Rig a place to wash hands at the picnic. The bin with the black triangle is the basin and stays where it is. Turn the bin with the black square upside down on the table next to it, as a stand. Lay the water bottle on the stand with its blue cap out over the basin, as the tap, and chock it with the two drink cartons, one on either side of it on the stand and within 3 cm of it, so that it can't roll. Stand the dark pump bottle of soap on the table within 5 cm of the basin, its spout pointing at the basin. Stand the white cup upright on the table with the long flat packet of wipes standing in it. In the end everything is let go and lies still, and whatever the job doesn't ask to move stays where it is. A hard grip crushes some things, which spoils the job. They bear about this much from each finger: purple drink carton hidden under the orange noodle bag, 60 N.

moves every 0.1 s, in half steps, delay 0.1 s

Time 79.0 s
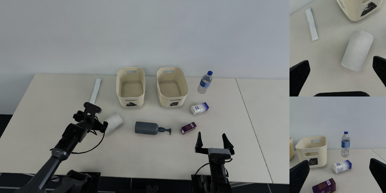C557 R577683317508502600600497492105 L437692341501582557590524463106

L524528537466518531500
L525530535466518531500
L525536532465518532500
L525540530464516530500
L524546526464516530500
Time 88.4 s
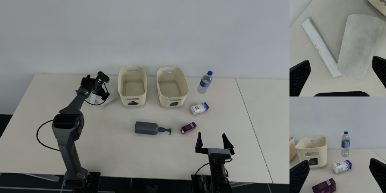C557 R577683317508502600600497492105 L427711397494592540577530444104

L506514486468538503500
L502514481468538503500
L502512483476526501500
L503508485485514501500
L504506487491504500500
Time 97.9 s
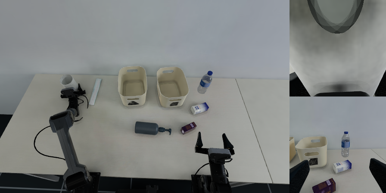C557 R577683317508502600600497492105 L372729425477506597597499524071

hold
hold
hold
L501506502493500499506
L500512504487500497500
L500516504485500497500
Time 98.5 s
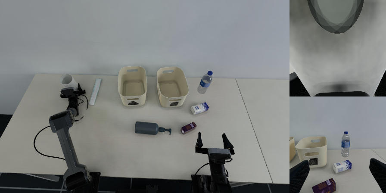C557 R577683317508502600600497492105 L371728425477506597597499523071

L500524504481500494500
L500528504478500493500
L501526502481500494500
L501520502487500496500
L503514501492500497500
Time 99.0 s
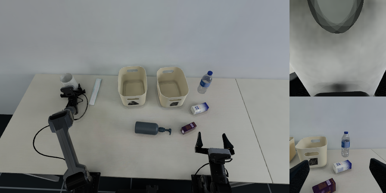C557 R577683317508502600600497492105 L371731425477517596597499524071

L503510501
L502508499
L502506499
L502506499
L500506500
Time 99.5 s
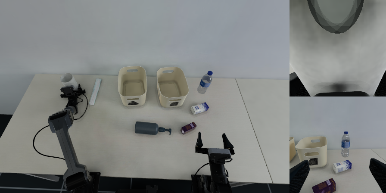C557 R577683317508502600600497492105 L371732425477518596597499524071

L500506500
hold
hold
hold
L500500500500500500514
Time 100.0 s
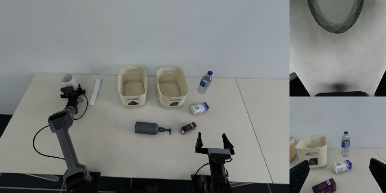C557 R577683317508502600600497492105 L371732425477519595597499524071

hold
L502502499500500500496
L501510497497500499489
L500514496497500499494
L500512496
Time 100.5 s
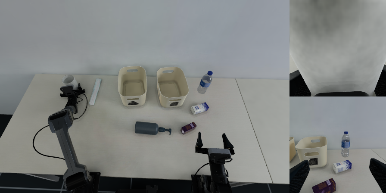C557 R577683317508502600600497492105 L371731426477518596597499524074

L503512496
L503510496
L503510496
L501510497
L501508497
L501508497
L501508497
L500506500500500500506
L500504500500500500506
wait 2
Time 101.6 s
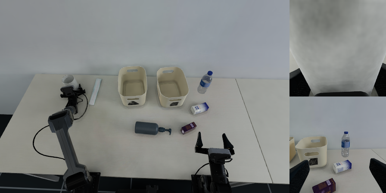C557 R577683317508502600600497492105 L371732425477519595597499524079

hold
hold
L500498500500500500527
L500498500500500500527
L500498500500500500515
hold
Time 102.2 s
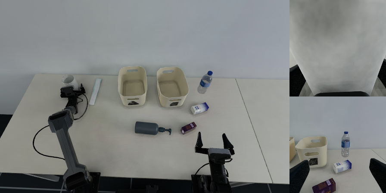C557 R577683317508502600600497492105 L371732425477519595597499524104

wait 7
L505492479
L509484457
L514472436
L516460426
L511462443
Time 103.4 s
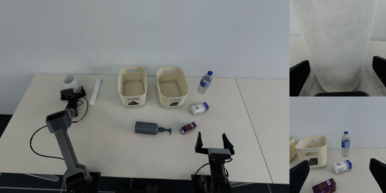C557 R577683317508502600600497492105 L374731418478521595597498523105

L510464441499500503500
L511466434491500505500
L509472444491500505500
L501486472480498506500
L496500497469496505500
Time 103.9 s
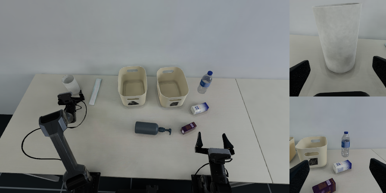C557 R577683317508502600600497492105 L376725405477525594597500524105

L495510507456496502500
L495510512451496501500
L502504508453496500500
L505500502452496498500
L514498493453498495494
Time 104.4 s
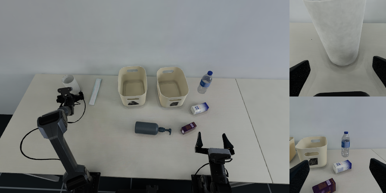C557 R577683317508502600600497492105 L375727406475551583597507525105

L522496486453500495494
L532492479452502494489
L539488475452504494492
L551486476451508492487
L560484476452508491491
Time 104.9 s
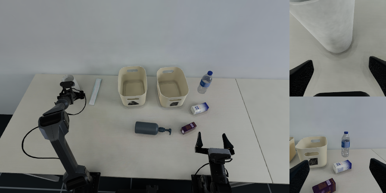C557 R577683317508502600600497492105 L379726402478576561597512521091

L574482482455512487484
L582480485457516486488
L587482489459518485488
L580492490463518485493
L573502489469516487500
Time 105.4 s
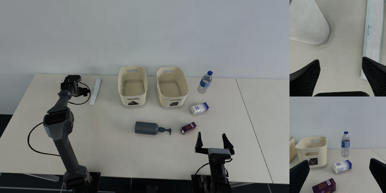C557 R577683317508502600600497492105 L394721400489592537599509508067

L551506489478512491500
L541512492482510491500
L537516497485510492500
L537516497485510492500
L535516498486510494500
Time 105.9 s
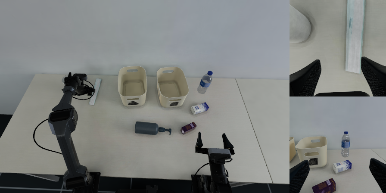C557 R577683317508502600600497492105 L401722399495596527600505501067

L532512497488508495500
L529512496488508495500
L529512496488508495500
L528512497488508495500
L525510496490506494500
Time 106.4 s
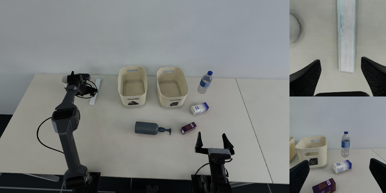C557 R577683317508502600600497492105 L405724400498598522600503497067

L519508497493504495500
L514504497495504496500
L512504498
L512504496
L512504496
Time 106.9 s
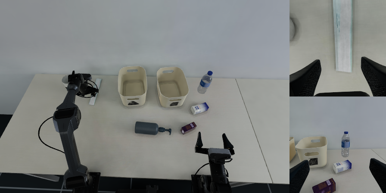C557 R577683317508502600600497492105 L406724399499598520600501496067

L510502497
L508502498
L504500500
hold
hold
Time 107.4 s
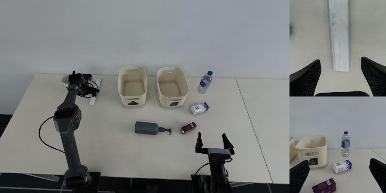C557 R577683317508502600600497492105 L408724399501598518600500495067

hold
L498506501
L499512503
L500518504
L500520504
L501518506
L500518509
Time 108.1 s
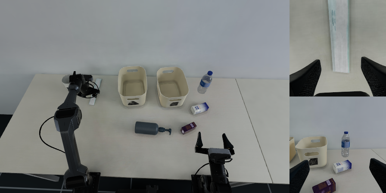C557 R577683317508502600600497492105 L408727399501598518600500494067

L501522506503502501500
L501524506
L501524506
L500524504
L502522504
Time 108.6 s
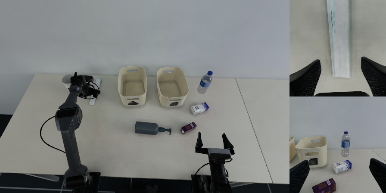C557 R577683317508502600600497492105 L408730400501598518600500494067

L502522504
L502522504
L500524504
L500524504
L499524503
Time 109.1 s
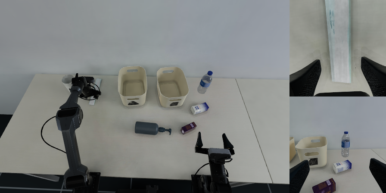C557 R577683317508502600600497492105 L408734401501598518600500493067

L500522504
L500522504
L500522504
L501522502
L501522502
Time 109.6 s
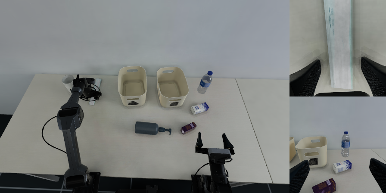C557 R577683317508502600600497492105 L408737401501598518600500494067

L501522502
L500524500
L500526500
L500500500
L500500500
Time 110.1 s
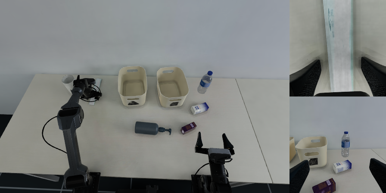C557 R577683317508502600600497492105 L408738402501598519600500493067

hold
hold
L499502498500500500460
L500502500500500500460
L499502498500500500460
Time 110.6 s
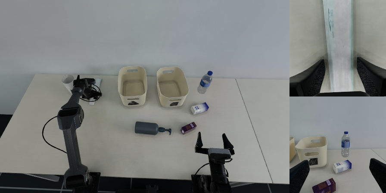C557 R577683317508502600600497492105 L408738402501598519600500493039

L499502498500500500462
L499502498500500500462
L500502500500500500462
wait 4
L499470498501502502490
L499438498500506504490
L493424495501518515490
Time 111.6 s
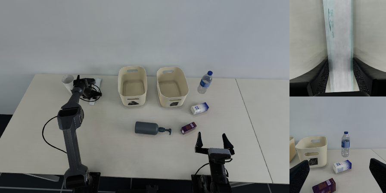C557 R577683317508502600600497492105 L408738402501598519600500493039

L488412499502528526490
L482416505506536533490
L479426504504538534490
L477434503503540537490
L475436504501538538490
